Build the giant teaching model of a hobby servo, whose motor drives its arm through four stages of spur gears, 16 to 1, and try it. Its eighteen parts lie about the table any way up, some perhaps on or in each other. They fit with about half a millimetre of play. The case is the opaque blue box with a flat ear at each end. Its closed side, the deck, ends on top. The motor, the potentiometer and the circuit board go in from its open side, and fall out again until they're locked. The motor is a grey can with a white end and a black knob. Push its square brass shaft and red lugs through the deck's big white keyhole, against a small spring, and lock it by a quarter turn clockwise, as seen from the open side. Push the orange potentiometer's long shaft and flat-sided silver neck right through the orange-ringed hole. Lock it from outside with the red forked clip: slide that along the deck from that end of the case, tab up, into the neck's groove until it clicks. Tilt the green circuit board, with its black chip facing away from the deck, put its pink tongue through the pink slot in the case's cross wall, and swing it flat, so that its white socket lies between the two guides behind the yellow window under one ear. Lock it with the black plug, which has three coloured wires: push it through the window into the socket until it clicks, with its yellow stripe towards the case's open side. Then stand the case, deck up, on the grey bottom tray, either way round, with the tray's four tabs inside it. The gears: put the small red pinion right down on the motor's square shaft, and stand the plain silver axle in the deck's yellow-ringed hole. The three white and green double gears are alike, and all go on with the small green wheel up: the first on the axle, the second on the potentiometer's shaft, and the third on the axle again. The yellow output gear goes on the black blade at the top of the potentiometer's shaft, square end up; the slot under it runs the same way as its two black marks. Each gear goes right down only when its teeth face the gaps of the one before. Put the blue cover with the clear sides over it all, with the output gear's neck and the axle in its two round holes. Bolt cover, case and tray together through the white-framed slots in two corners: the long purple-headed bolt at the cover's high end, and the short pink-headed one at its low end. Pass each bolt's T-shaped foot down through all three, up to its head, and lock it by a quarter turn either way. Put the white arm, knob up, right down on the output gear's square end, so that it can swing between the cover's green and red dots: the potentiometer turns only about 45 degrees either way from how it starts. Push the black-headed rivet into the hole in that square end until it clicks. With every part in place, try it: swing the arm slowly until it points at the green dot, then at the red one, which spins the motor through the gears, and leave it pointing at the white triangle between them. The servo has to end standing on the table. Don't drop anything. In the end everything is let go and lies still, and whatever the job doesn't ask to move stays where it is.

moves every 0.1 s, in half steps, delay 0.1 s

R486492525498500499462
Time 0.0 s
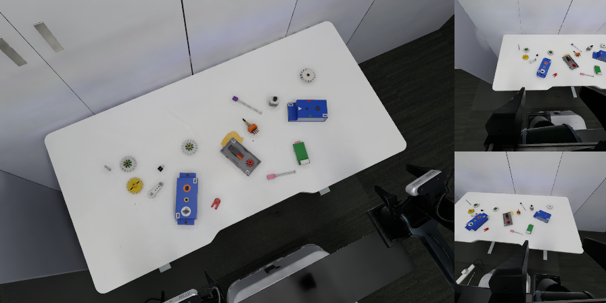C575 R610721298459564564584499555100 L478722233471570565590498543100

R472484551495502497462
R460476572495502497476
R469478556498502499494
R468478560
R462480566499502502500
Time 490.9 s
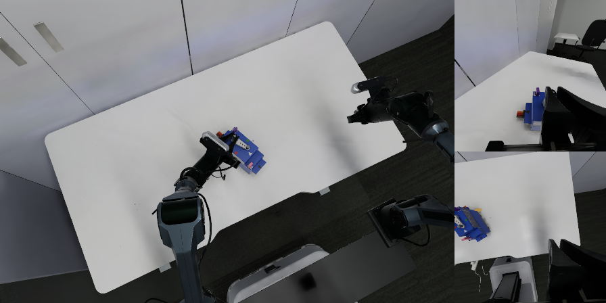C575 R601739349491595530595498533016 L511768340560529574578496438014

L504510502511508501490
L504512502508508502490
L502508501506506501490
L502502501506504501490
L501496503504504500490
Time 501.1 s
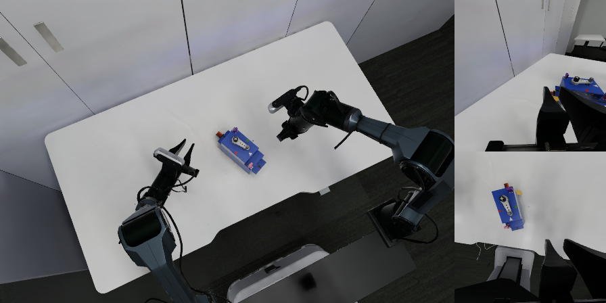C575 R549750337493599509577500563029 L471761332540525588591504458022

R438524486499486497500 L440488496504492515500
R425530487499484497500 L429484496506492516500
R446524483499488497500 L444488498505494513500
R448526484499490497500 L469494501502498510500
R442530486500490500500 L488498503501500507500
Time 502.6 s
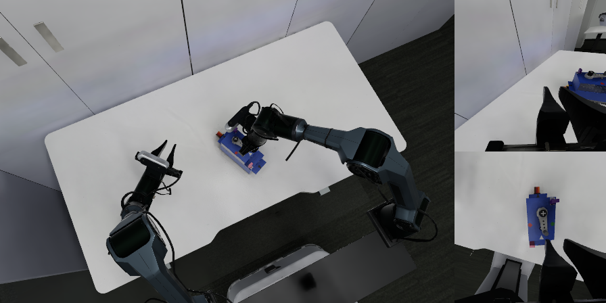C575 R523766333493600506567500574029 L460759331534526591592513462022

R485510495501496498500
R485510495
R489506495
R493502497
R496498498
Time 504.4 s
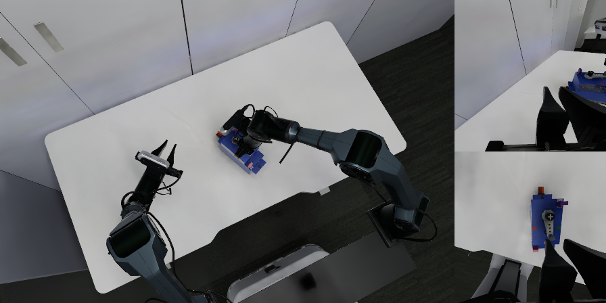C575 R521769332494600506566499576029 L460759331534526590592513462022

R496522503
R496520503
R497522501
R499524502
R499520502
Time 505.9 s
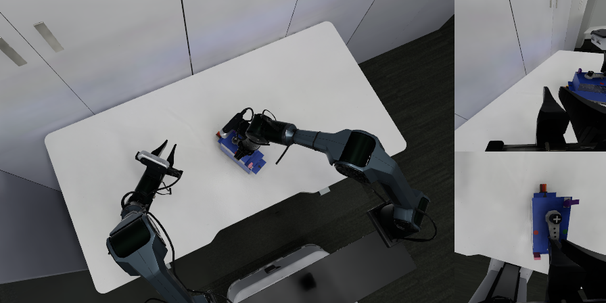C575 R521775332494600506565499576009 L460759331534526590592513462022

hold
hold
hold
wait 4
R502502505
R506504511
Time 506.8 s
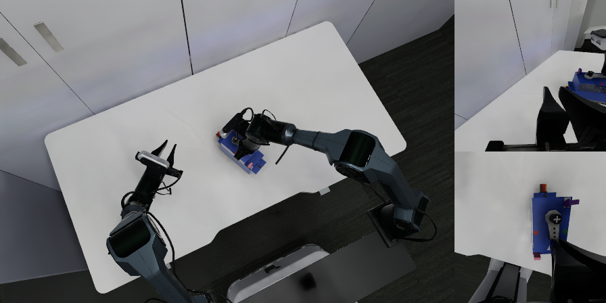C575 R521775332494600506565499576009 L460759331534526590592513462022

R507504514
R509504518
R509504518
R509504518497502501500
R508504517
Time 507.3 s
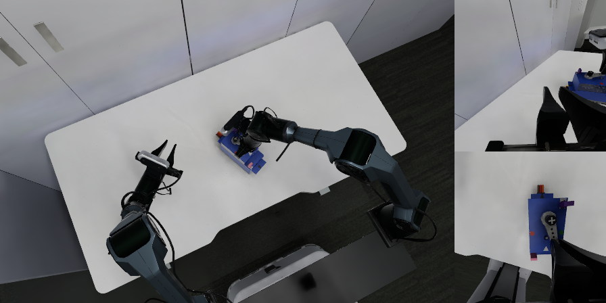C575 R522775335494600506565500576009 L460759331534526590592513462022

R507504519
R505504518
R505504518
R503504517
R504504515
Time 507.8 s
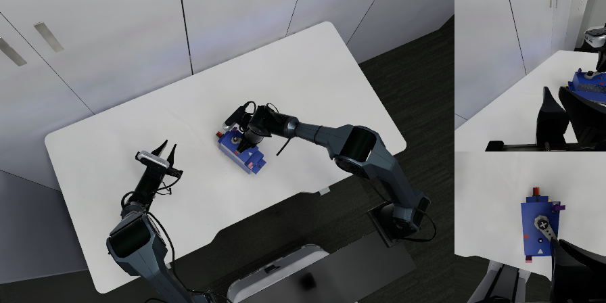C575 R523775338493600505566500575009 L460759331534526590592513462022

R502504510
R502504505
R502504501
R503504499
R503504499
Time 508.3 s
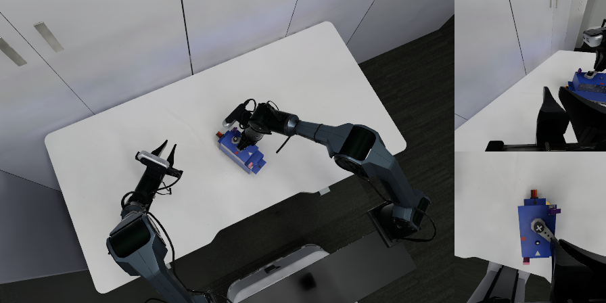C575 R523775339493600505566500575009 L460759331534526590592513462022

R502504501
R502504501
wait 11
R500502491
R497502483500498500500
R496502480
R497502479
R495502473
R493502472
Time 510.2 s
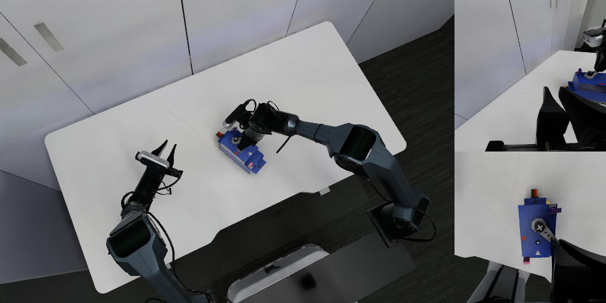C575 R523775338493600505565501576009 L460759331534526590592513462022

R491502472
R491502472
R489502473
R489502473503498499500
R488502474
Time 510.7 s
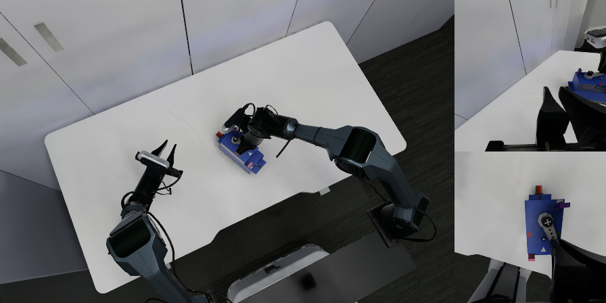C575 R522775335494600504565501576009 L460759331534526590592513462022

R487502476
R484502477
R485502480
R486502482
R485502484
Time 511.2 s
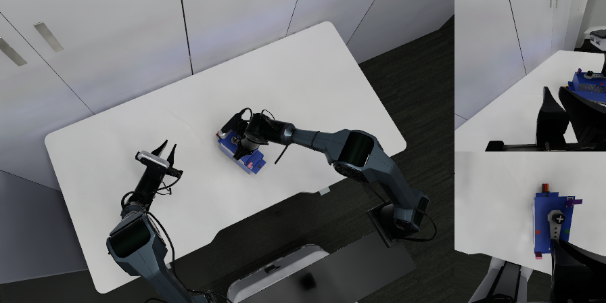C575 R519775331494600505565501576009 L460759331534526590592513462021

R484502486
R485502489503502499500
R485502491
R486502491
R487500494
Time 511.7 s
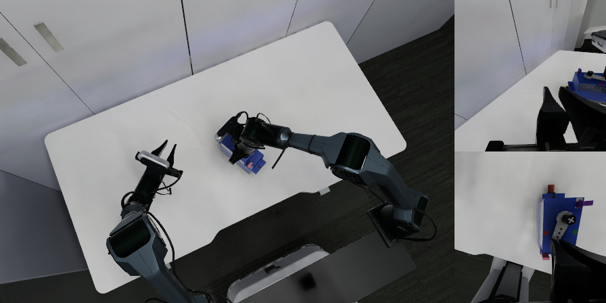C575 R516775329493600505565501576009 L460759331534526590592513462021

R487502494504500497500
R487500494
R488500497
R488500497
R487500499
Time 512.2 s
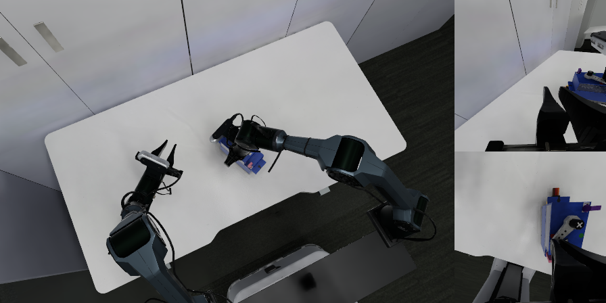C575 R513775327493600506564500577009 L460759331534526590592513462021

R494500499
hold
hold
hold
R507500503502504496500
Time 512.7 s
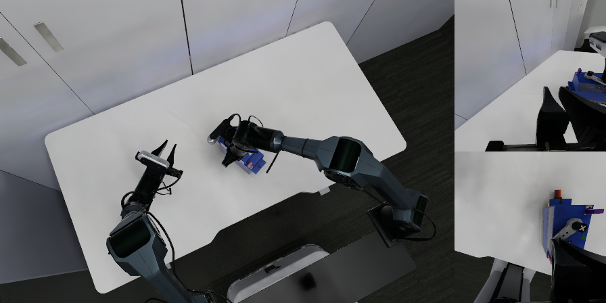C575 R511775327493600506565500576009 L460759331534526590592513462021

R512502508
R516500508
R519500507
R523502508
R524502509500502500500
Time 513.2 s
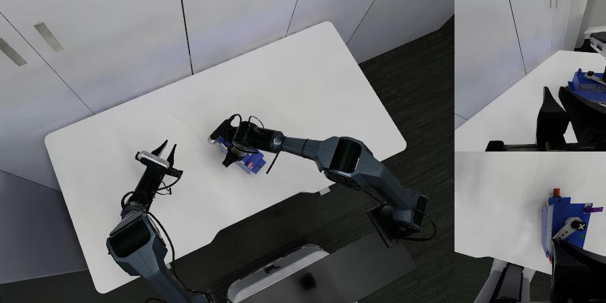C575 R513775327495600506565498576009 L460759331534526590592513462021

R522502510
R522500510
R523500513
R522500515
R522500515
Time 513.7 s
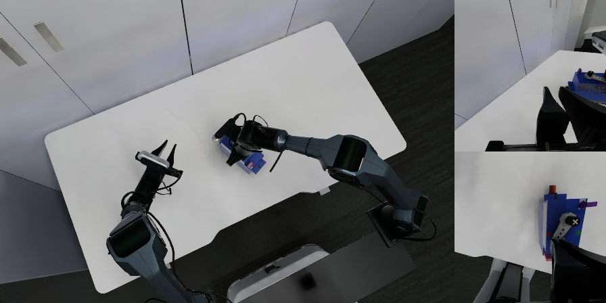C575 R516775328495600507566498575009 L460759331534526590592513462021

R519500516
R518502517
R517502517499500502500
R513500515
R510500511
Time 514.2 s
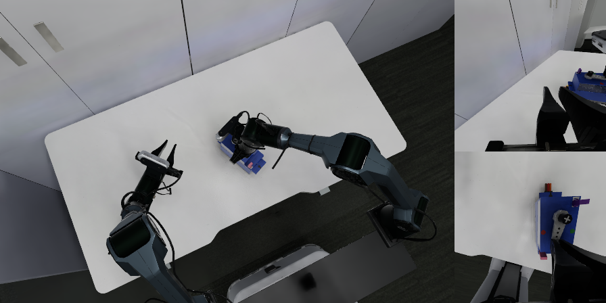C575 R519775330495600506566498575009 L460759331534526590592513462021

R505502509
R504502506
R504500506
R504502506
R502500505
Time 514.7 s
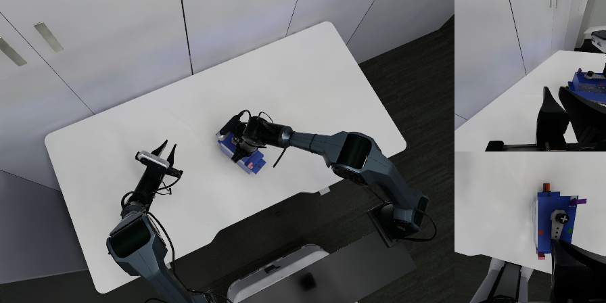C575 R519775331495600506566499575009 L460759331534526590592513462021

hold
hold
hold
hold
hold
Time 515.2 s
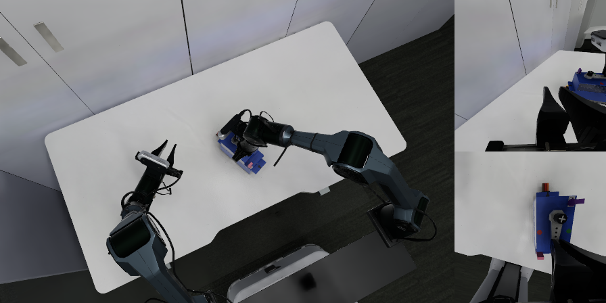C575 R520775331495600506566499575009 L460759331534526590592513462021

hold
R499500502501500503515
R499500502501500503515
R497498501499500502510
R495488497
R494486495
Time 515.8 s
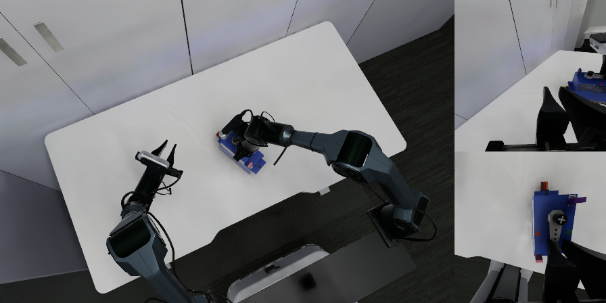C575 R520777332495600506566499575023 L460759331534526590592513462021

R494486495
R495488496
R496490498
R498492499
R498494499
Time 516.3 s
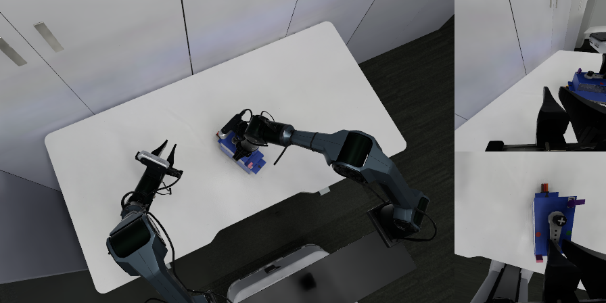C575 R520777332494600506566500575023 L460759331534526590592513462021

R500496500
hold
hold
hold
R503470495
R504440491500498500500
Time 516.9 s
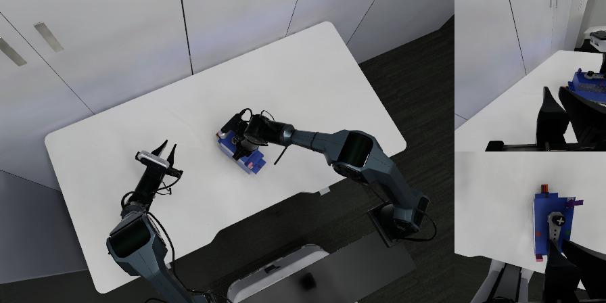C575 R520775332494600506566500575023 L460759331534526590592513462021

R533426476
R560428462
R566454458
R554476466
R535490477
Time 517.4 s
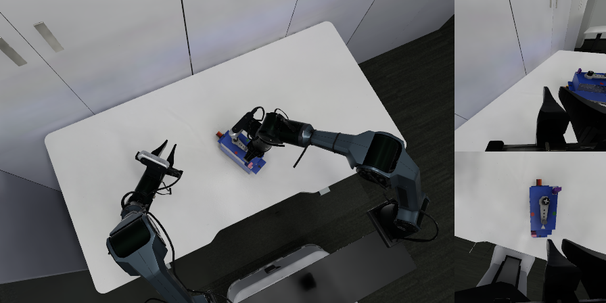C575 R528762327494600506566500575023 L460759331534526590592513462021

R524494482
R518498486
R514498489
R513500491
R511498490
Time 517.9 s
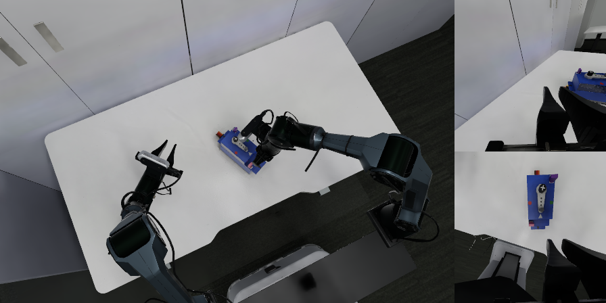C575 R534759324495600505565500576023 L460759331534526590592513462021

R511500490
R511500492
R504504495
R501506498
R498506499
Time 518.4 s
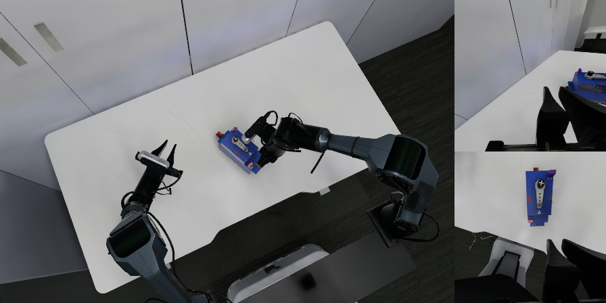C575 R536758323494600505565500576023 L460759331534526590592513462021

R499506497
R499506497
R499506497
R498506499
R498504499
hold
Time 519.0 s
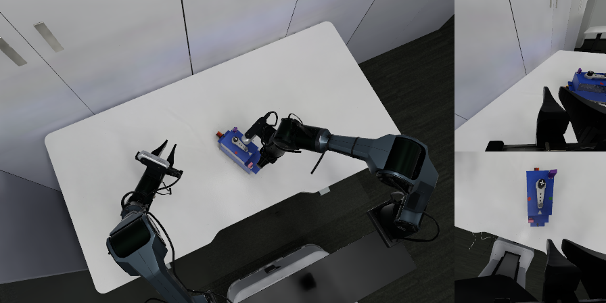C575 R536758322494600506565500576023 L460759331534526590592513462021

hold
hold
hold
hold
hold
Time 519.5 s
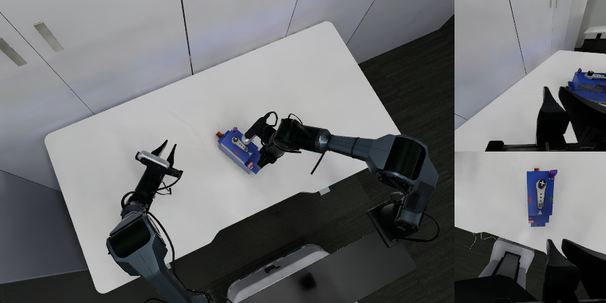C575 R536758322493600506565500576023 L460759331534526590592513462021

hold
hold
hold
hold
hold
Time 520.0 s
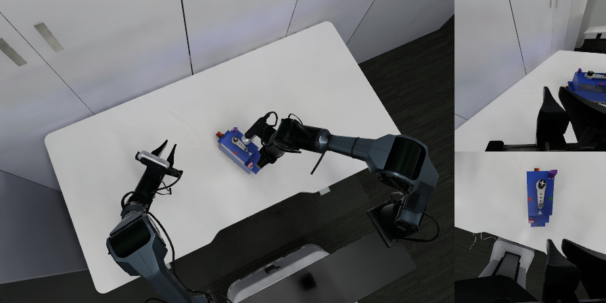C575 R536758322493600506565500576023 L460759331534526590592513462021

hold
hold
hold
hold
hold
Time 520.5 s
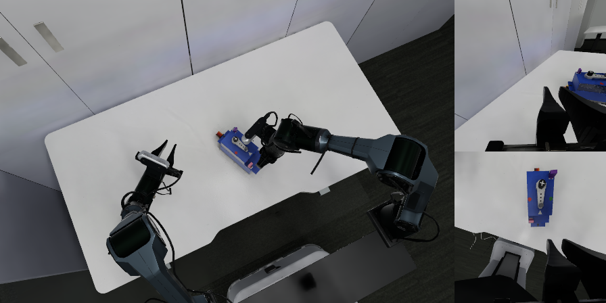C575 R536758322493600506565500576023 L460759331534526590592513462021

done
